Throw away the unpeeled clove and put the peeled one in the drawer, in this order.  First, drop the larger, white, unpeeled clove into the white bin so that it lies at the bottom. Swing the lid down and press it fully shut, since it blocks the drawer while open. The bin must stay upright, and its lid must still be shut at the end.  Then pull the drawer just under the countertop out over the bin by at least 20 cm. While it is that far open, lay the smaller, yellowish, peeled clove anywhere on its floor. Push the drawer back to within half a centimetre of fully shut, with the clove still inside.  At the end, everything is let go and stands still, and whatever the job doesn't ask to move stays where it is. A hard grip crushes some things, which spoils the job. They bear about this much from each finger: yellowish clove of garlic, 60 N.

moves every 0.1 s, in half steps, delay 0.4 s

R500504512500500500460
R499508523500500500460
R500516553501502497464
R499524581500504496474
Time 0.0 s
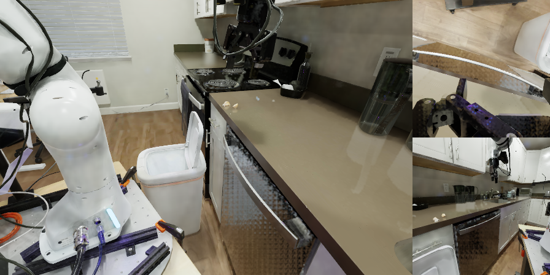C530 R520531383485599500448492585088e419457341

R501536621502506495483
R500548647501508493493
R500556665501508493500
R502558671501510493500
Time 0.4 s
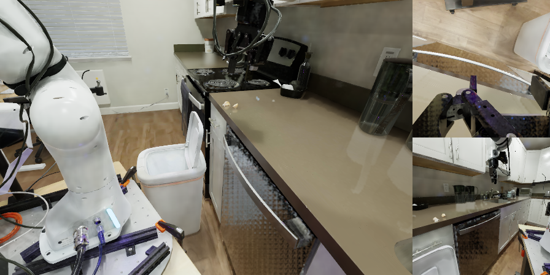C530 R520532387485599499448493585056e420457342

R504558674502510495500
R506554675502510495500
R510550678502510495500
R511548679502510495500
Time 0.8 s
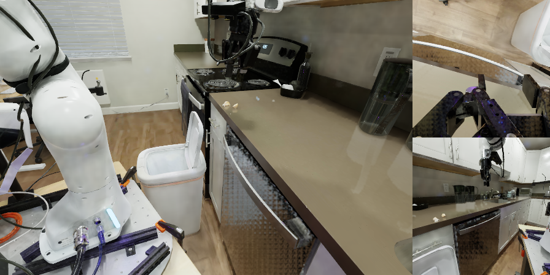C530 R519538406488599499449495586048e424457347

R512550681503510494500
R513550683503510494500
R513550683502510495500
R516550684501510493500
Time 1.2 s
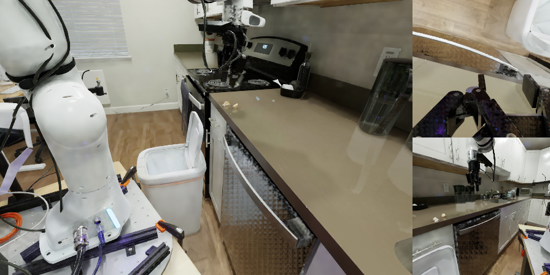C530 R518547431492600499452497588048e432457356

R519548677500510491500
R522548671500508491500
R522540646498508492500
R524532624498506492500
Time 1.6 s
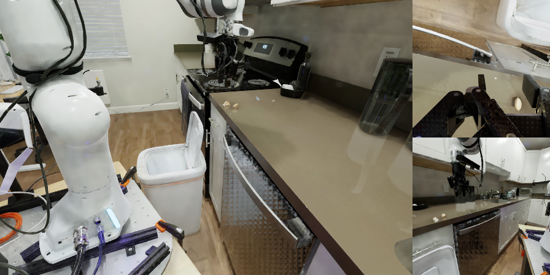C530 R516556460495600500456497590048e443461371

R523518586499504494500
R520508556500504496500
R518498531
R513494520
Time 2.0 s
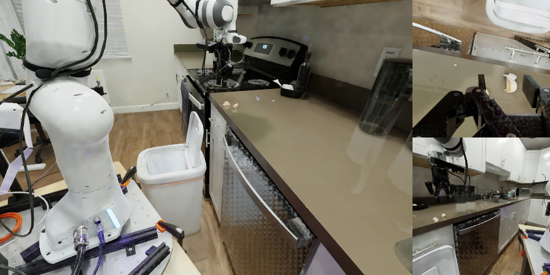C530 R516563482498600500459499591048e451468383

R510492513
R507492508
R505494504
R504494503
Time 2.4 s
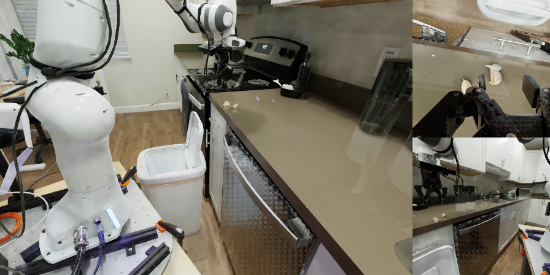C530 R518565488498600501460498592048e454472389

R504494503
R503494501
hold
hold
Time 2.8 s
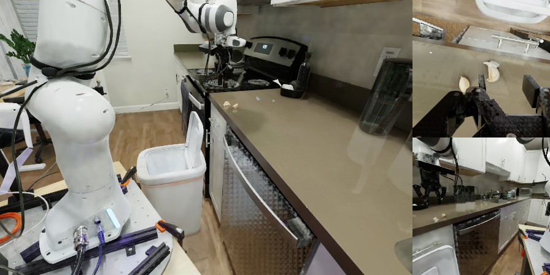C530 R519565489499600501460498592048e455473390

hold
hold
hold
hold
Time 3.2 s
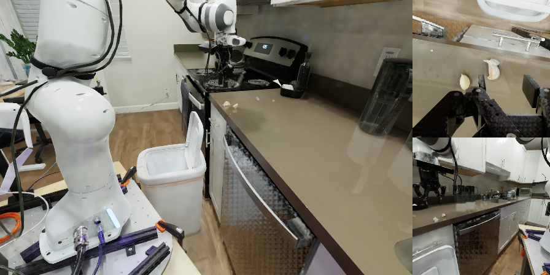C530 R519564489500600500461500592048e455473390

R505516502500494500500
R512532505500488500500
R524558510500478500500
R535580517502470499500
R539586520503470498500
R537584521506474499500
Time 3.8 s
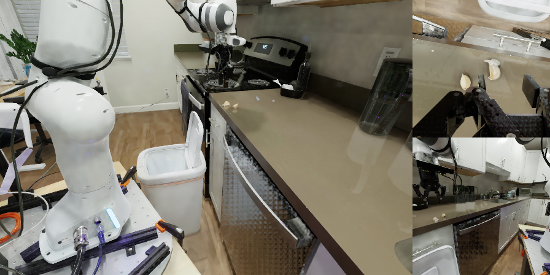C530 R519565489500600500460500592048e456474391

R529572518506482499500
R520562516506488499500
R515548515505492497500
R511540512507494496500
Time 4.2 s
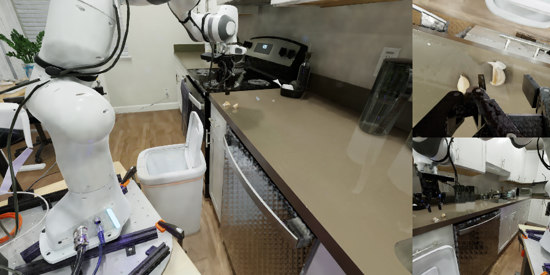C530 R522575490499600497450502587048e459477394

R510524510508496498500
R509512509508496498500
R508504507506496499500
R507500505506496499500
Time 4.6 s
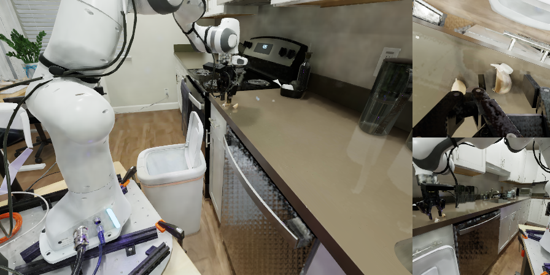C530 R524585490499600497447502585048e462481397

R507500505506496499500
R507500505506496499500
R505500504506496499500
hold
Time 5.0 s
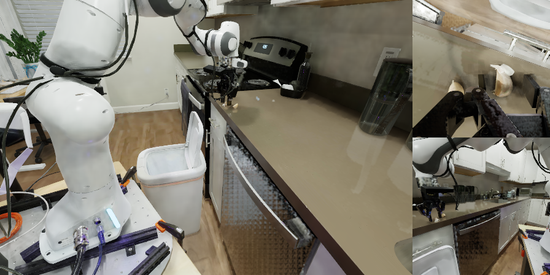C530 R524587491499600497447502584048e462482397

R497504499
R494504497
R494502497
R494500497
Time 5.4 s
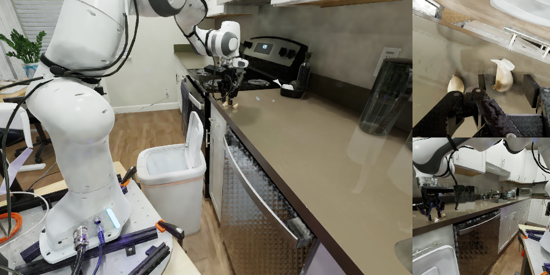C530 R526587492500600499445501583048e462482397

R496496497
R496494497
R496494497
R496494497500500500460
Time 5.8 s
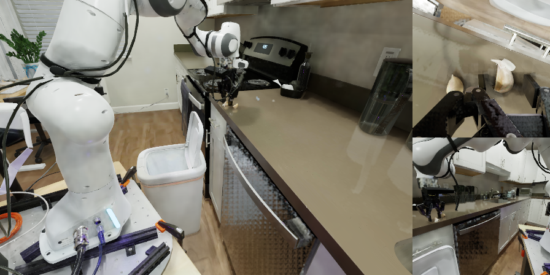C530 R525588492500600500445500583048e463482397

R498494497500500500460
R498496497500500500460
R499498498500500500464
R499498498500500500474
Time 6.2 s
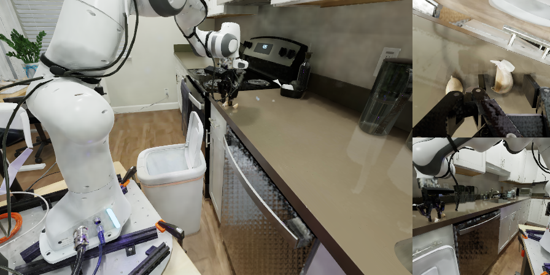C530 R525588492500600500445500583045e463482397

R500500500500500500482
R500500500500500500482
R502500499500500500482
R502482499
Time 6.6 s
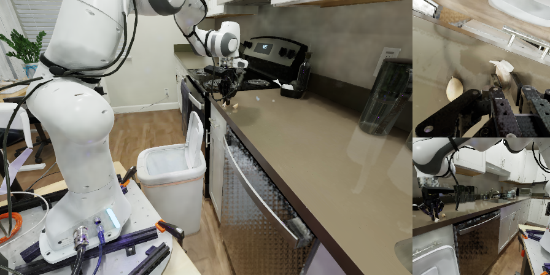C530 R525587492500600500445500583018e462481397

R501462502
R478434501499504498490
R452412500498506501490
R399426495497512502490
R354448492494518501490
R321474488494524501490
R309492483494526501490
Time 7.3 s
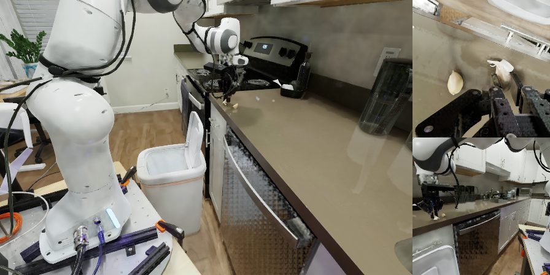C530 R525582493501600502445499583018e461479395

R314506483496526500490
R324514484497528499490
R332530486499528498490
R337544488501528497490
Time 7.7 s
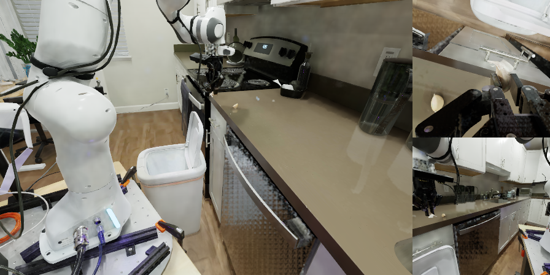C530 R505574494499600501450499587018e452473391

R347566492501526497490
R356584493501526497490
R382610497501524497490
R404630501500522496490
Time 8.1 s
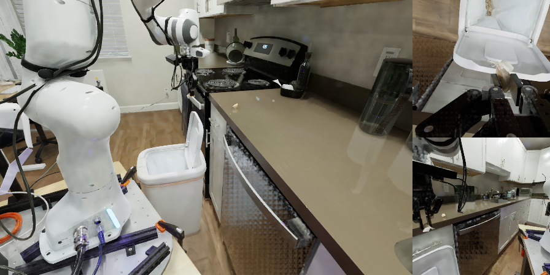C530 R477577493499600499461500592018e443467387

R437654506500516496490
R461672513500510496490
R484686516500506496490
R499692519
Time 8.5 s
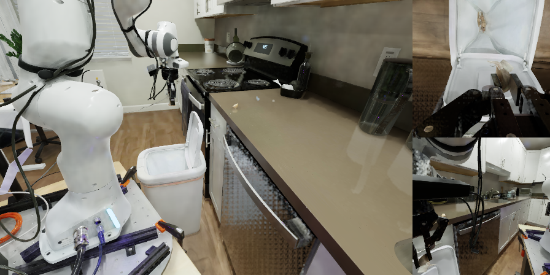C530 R454590491498600500471499596018e438467388

R505694522
R507694526
R508680530
R508668535
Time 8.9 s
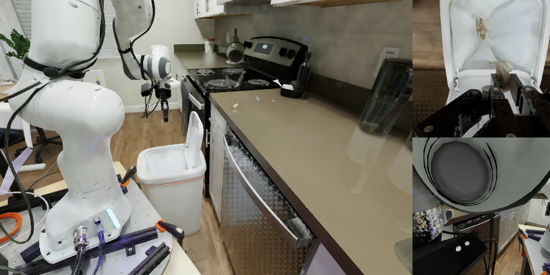C530 R446612489498600500475499597018e439473398

R509638536
R508612535
R508576535
R509552532
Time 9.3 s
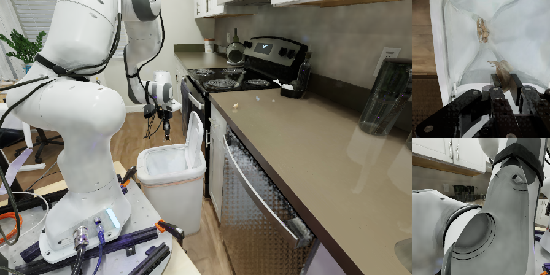C530 R446641488498600500476500597018e442487412

R508532530
R507522526
R506518524
R506518519
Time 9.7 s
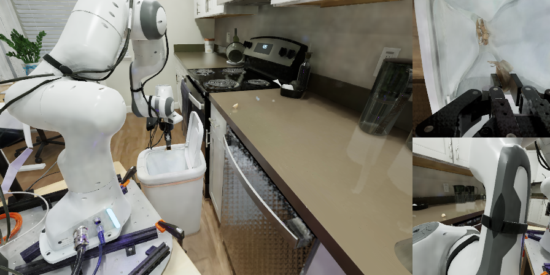C530 R446653489498600500477500597018e443496418

R506518519
R507518517
R504518516
R503514510
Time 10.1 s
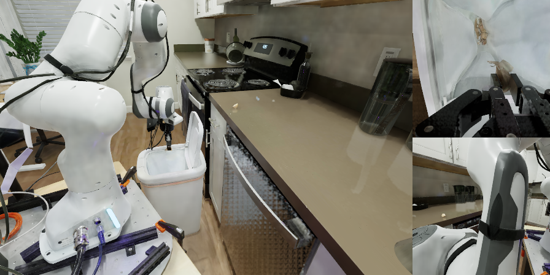C530 R447653490498600500477499597018e443498419

R501510506
hold
hold
R503494496
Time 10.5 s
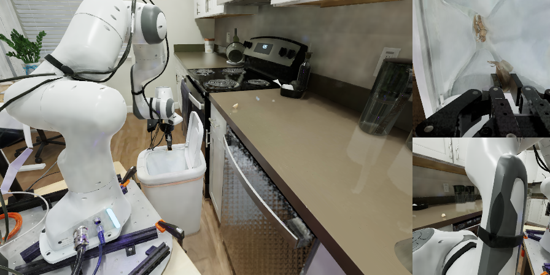C530 R447655491500600501477499597018e443499420

R502494495
R499494494
R499494494
R499494494
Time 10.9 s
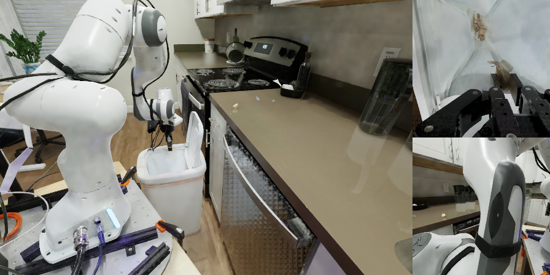C530 R447657493500600501477499597018e442501421

R499494494
R500494496
R500494496
R498494497
R498494497498500501517
R498494497498500501517
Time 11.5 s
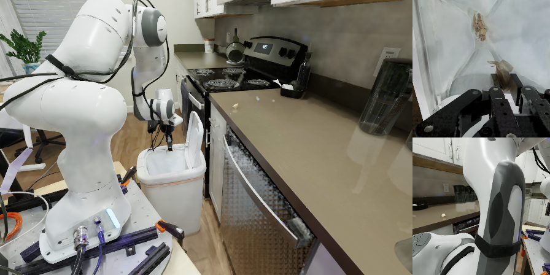C530 R447657492501600500477500597018e442501421

R498496497501500502517
R497498499501500502510
R502484499
R504470500
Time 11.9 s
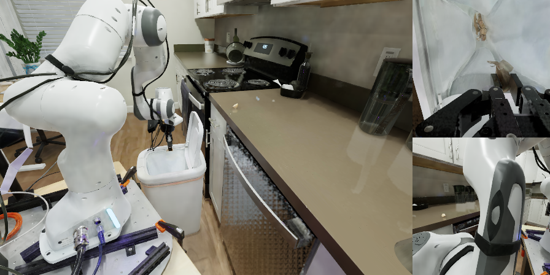C530 R448656492501600500477500597022e442501421

R512432505
R518400508
R526360510
R531332510
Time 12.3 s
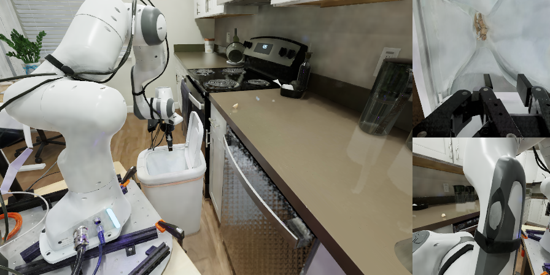C530 R448655492501600500477500597035e442499420

R534318508
R535314506
R552328510
R569342517
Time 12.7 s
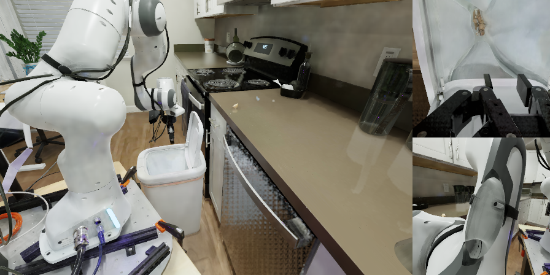C530 R452639496502600500477500597035e443490414

R604384527
R631418541501498506500
R651462553501498506500
R662494561501498506500
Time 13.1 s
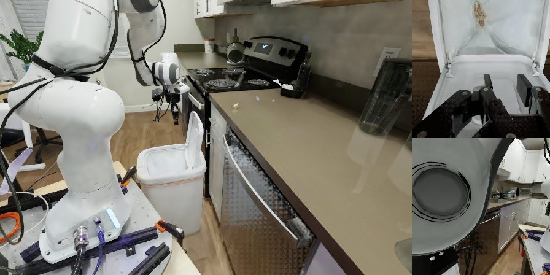C530 R459614497502600500477501597035e443479404

R638538563501498506500
R613570563501498506500
R567602554501498506500
R534620548501498506500
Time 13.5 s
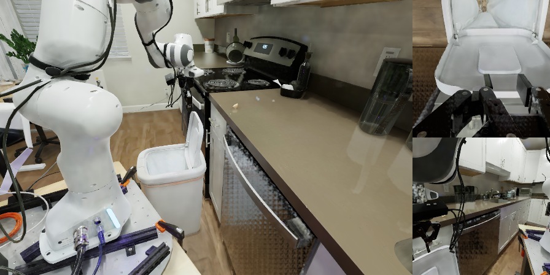C530 R479598499503600499477501597035e447476399

R504620539503498505500
R491612537505496504500
R471582530506496503500
R456554524507498501500
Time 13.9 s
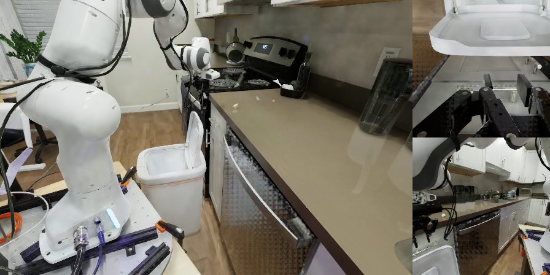C530 R496604502502600498478502597035e454483404

R443530521509498500500
R432518510509500500500
R411514497506502499500
R395510485506502499500
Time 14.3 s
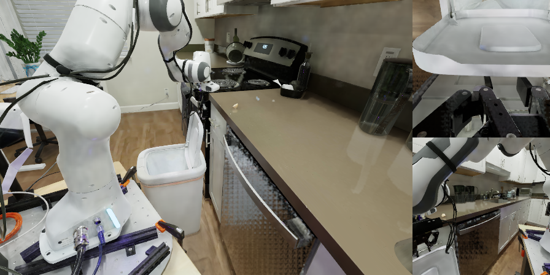C530 R493618502500600496476504597035e456490409

R382510477506502499500
R373516470506502499500
R364534466506504499500
R359546464506504499500
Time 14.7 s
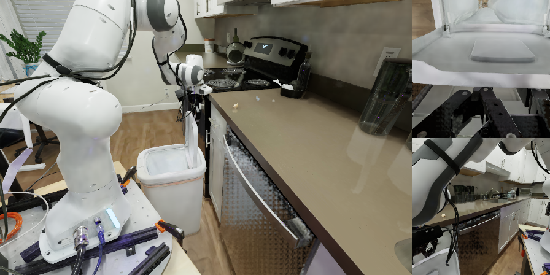C530 R481621503500600497475503597035e452489410

R356568464506502499500
R357586465506502499500
R369610470506502499500
R383630479508502498500
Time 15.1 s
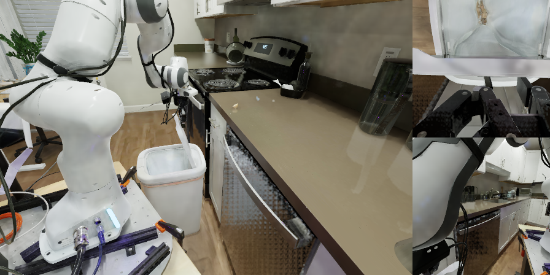C530 R461624498499600497475503597035e445485410

R411652488508502498500
R431670495507502496500
R457662506505502497500
R477648515507502496500
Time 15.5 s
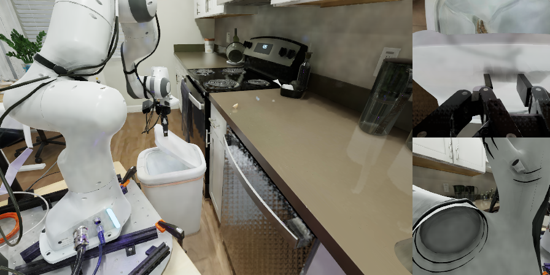C530 R438636491499600497475503597035e437488413

R493614529508502498500
R502586533508500498500
R506564536508500498500
R507550533508500498500
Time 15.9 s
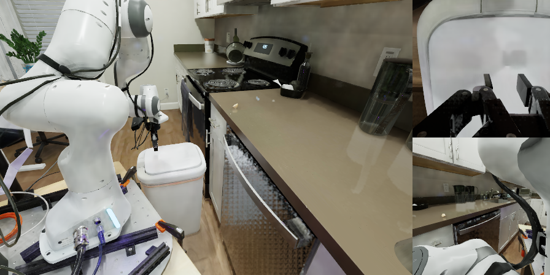C530 R428657486499600496476504597035e432497421

R506546531508500498500
R506546527508500498500
R505540525508500498500
R505534525507500496500
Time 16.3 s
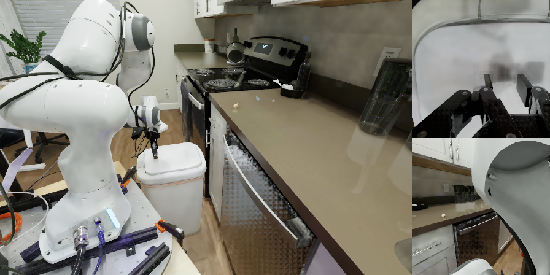C530 R427665486499600496476503597035e431505425

R505528525507500496500
R505524525507500496500
R504524523508500498500
R505524520508500498500
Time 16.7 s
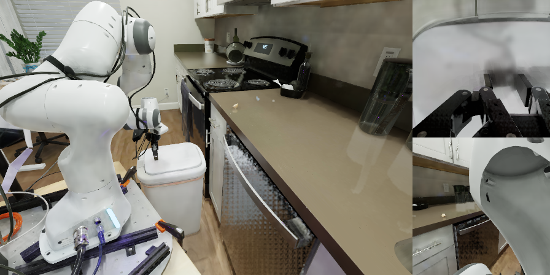C530 R427668487499600496476503597035e431508426

R504522516505500497500
R503518510
R502512508
R501512506
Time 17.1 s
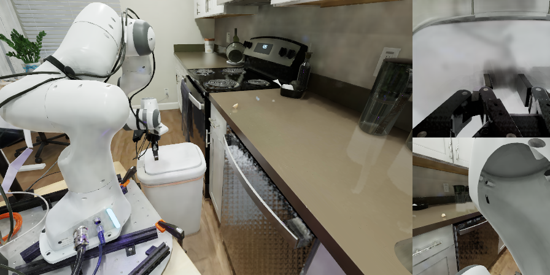C530 R427669488499600498476502597035e431509427

R501514506
R502512503
R502514503
R502514503
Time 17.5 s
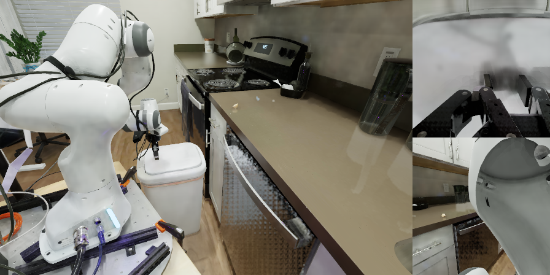C530 R428670489500600499476501597035e430510427

R502512503
R501512502
R501512502
R501512502
R506494503
R511474503
R528440505498492497500
R540408503495482491500
R565376498487462480500
R583354488478444469500
R593344482473432460500
R593342478471428457500
